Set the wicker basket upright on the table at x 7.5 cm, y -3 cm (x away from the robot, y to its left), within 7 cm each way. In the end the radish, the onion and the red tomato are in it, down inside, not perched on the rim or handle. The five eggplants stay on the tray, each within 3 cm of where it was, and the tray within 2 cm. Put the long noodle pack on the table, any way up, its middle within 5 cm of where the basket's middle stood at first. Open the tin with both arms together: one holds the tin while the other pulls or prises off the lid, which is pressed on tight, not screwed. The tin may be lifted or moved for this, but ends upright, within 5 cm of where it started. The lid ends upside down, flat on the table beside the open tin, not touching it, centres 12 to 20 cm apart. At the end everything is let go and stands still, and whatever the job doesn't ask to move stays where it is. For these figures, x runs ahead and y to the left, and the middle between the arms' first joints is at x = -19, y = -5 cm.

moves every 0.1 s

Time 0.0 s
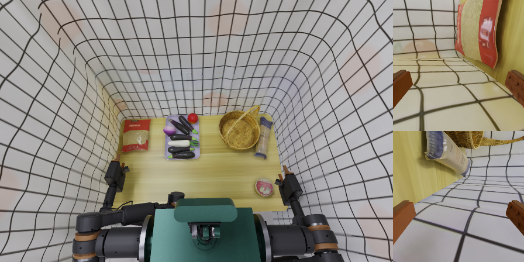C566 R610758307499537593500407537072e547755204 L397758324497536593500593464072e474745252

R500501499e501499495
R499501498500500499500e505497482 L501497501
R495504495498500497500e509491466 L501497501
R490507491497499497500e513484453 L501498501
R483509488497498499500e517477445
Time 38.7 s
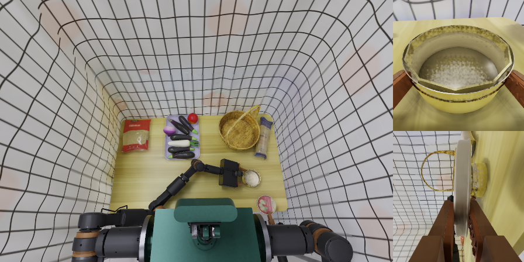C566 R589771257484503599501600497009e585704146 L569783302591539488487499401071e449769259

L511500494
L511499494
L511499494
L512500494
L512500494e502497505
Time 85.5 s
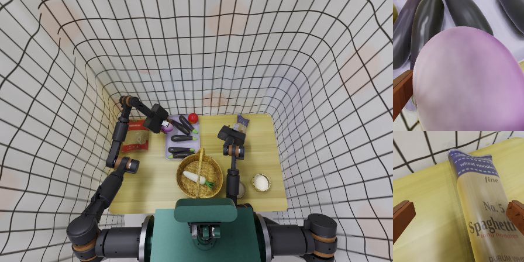C566 R557771374533565569590500457072e543756254 L455768374544590493457514411062e402734312

L509496491499498499500e503507497
L517492483498496497500e506513493
L523490475497496496500e509519490
L527487467497495495500e512522487
L527485461497494494500e513526484
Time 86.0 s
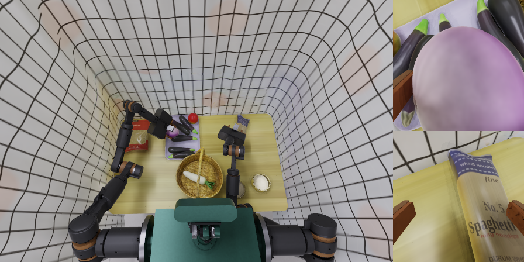C566 R557771374533565569590500457072e543756254 L466761361551586493467512406062e406742307

L524485456496494494500e513526482
L521484454495494494500e514524482
L517484455495494494500e514522481
L513486458496494495500e512520482
L509489464497495495500e510517484
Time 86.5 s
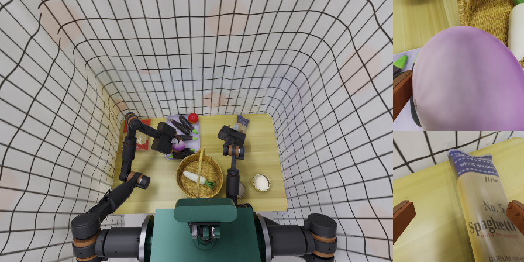C566 R557771374533565569590500457072e543756254 L476753338560579493480507402062e413754298

L505492473497497496500e507513487
L502496484498498498500e504507493
L501499494e501503497
hold
hold
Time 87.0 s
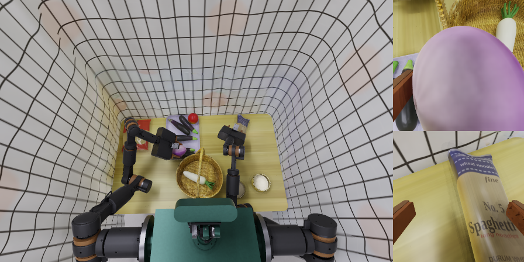C566 R557771374533565569590500457072e543756254 L477751332563578493483505402062e416758294

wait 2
L517506489499499500500e509507492
L552515465496495497500e530521471
L574512445494492492500e545528455
L558502452495494492500e537521461
L524499478498498496500e516508483
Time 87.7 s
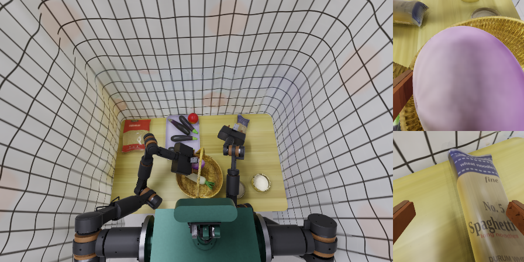C566 R557771374533565569590500457072e543756254 L502754314570572494492500400062e429766281

L504499495
hold
hold
hold
L500506500
L500512500
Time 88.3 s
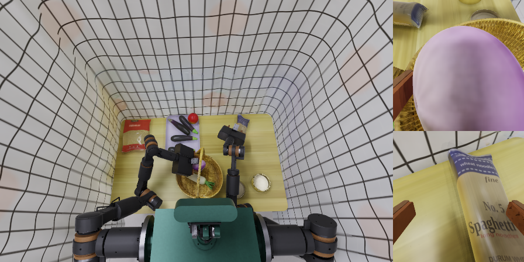C566 R557771374533565569590500457072e543756254 L503756313570571495492500400062e429767279

L500509500
L500509500e489503500
L500512500e486505499
L499515499
L500514499
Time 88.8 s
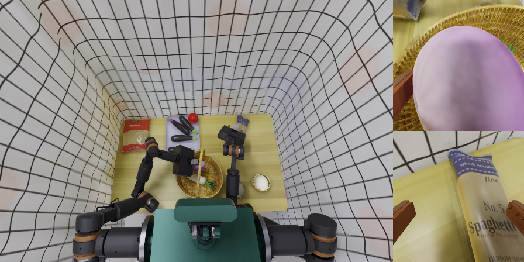C566 R557771374533565569590500457072e543756254 L503762314570571495493500400062e425770277

L499514500
L499514500
L500514499e487504498
L500514499e486504499
L499515500
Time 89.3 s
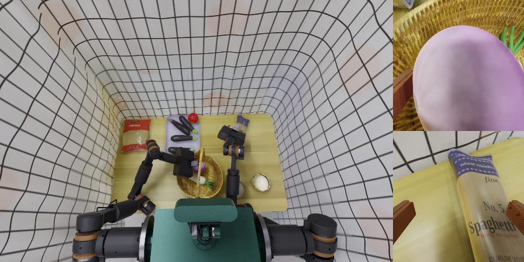C566 R557771374533565569590500457072e543756254 L502769314570571495493500400062e420772274

L499514500
L499508499
L500502499500500500514
L500499500500500500510e494498505
L500500500500500500505e494498505
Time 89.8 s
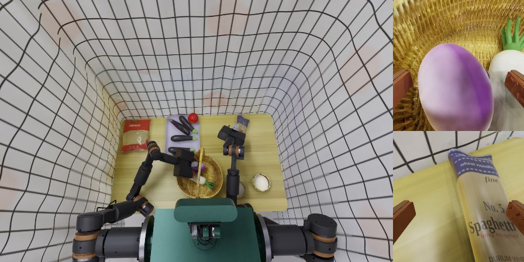C566 R557771374533565569590500457072e543756254 L502772313570571495493500400071e418773273

hold
L498494500
L497488500
L496487501
L496487501
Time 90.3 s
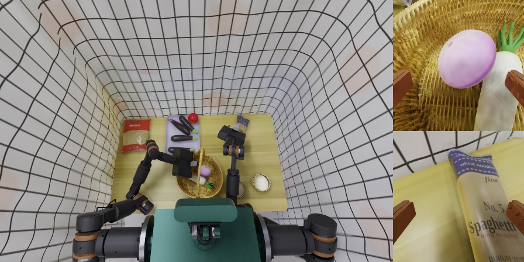C566 R557771374533565569590500457072e543756254 L501768313570572495493500400071e418772275

L496487501
L496486501
L496486501
L496487501
L498493501
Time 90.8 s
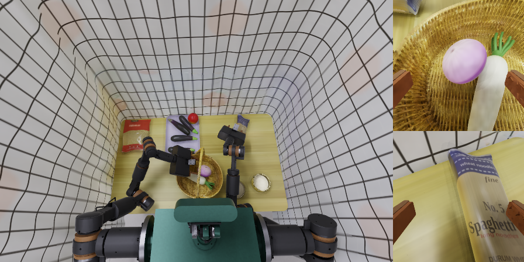C566 R557771374533565569590500457072e543756254 L499762314570571495493500400071e418770279

L500498501
hold
hold
L484499502499500500500e490500503
L450494506e470500504
L427489508e457499505
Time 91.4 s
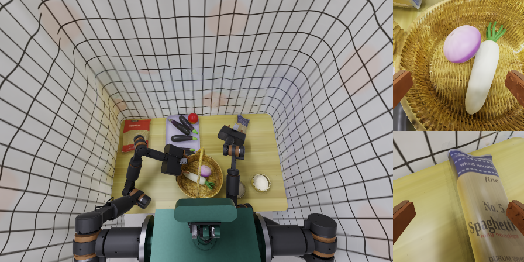C566 R557771374533565569590500457072e543756254 L485759315570571493492499400071e412769280

L441490506e464498504
L476496504e484498502
L496500501
hold
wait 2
R492502504500496500500e500500500
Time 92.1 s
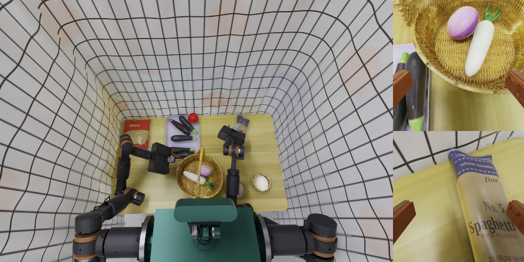C566 R556771374532565569591500458072e543756255 L473757316570571494493499400071e403769281

R470506513499488501500e499497505
R444508521497480504500e497493511
R424507525497474506500e495489516
R414502524500472507500e495487517
R413497517501472507500e495487516
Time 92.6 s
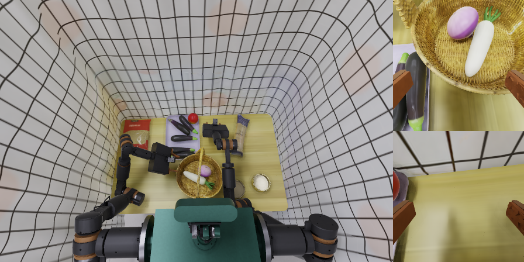C566 R519773385493567574600509501072e542752261 L473757316570571495493499400071e403769281

R422493510502475507500e495487514
R439491506502482507500e496489511
R464494502501490504500e498493508
R488497501501496501500e499498503
hold
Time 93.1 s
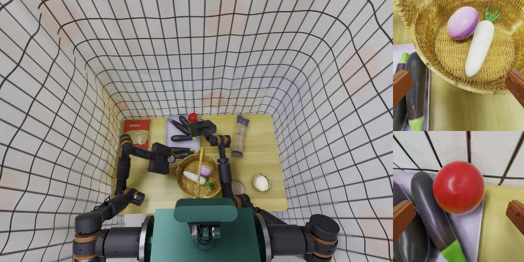C566 R497770387471564571596516525072e540747265 L473757316570571495493499400071e403769281

hold
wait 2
R498503504499501501500
R497506508499502502500
R496507508499502503500
R496507508499502503500
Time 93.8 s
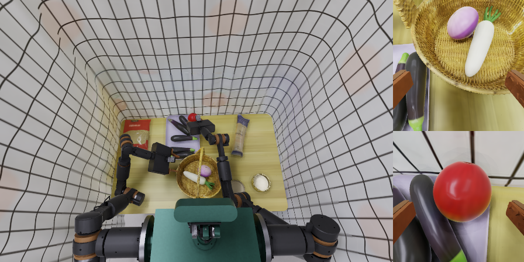C566 R495773390470564571595520523072e541747268 L473757316570571495493499400071e403769281

R497507509499502502500
R497508509499502502500
R497507508499502502500
R497507508499502502500
R496507509
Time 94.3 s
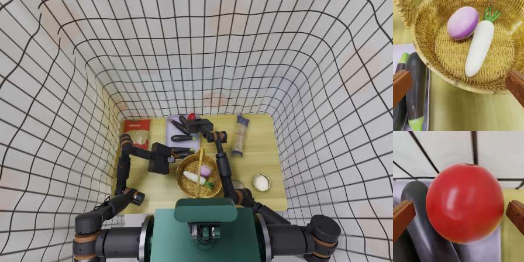C566 R493777394470564571595524519072e542745272 L473757316570571495493499400071e403769281

R497508508
R497508508
R497508509
R498503505500500500495
R500500501500500500495
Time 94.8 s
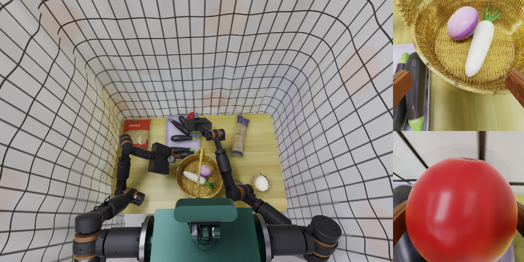C566 R491780398470564571595523519070e544744277 L473757316570571495493499400071e403769281

R500500500500500500491
R500500500500500500495
R501494499500500500491
R501489498500500500495
R500487498500500500491
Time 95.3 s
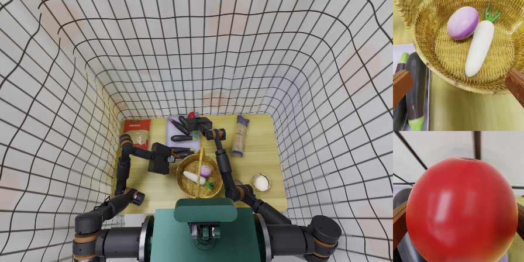C566 R492777397470564571595524518067e544744276 L473757316570571495493499400071e403769281

R500487498500500500495
R501487498500500500495
R501487498500500500495
R501487498500500500505
R500487498
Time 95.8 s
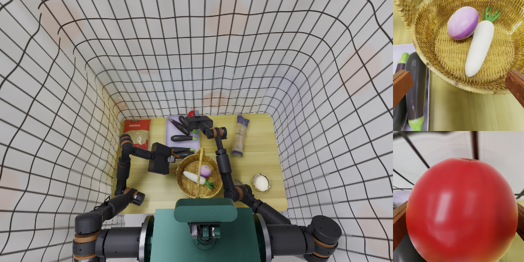C566 R492771396470565570595524518067e542742275 L473757316570571495493499400071e403769281

R500487499
R501487498
R501493499
hold
hold
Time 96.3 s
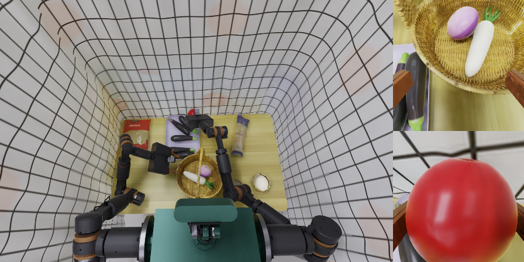C566 R493766396470564571595524518067e541741275 L473757316570571495493499400071e403769281

hold
R502500499e500502498
R507502495498498500500e501504498
R513503490496496500500e503507497
R519503485495495500500e505509496
R522502479494492501500e506512494
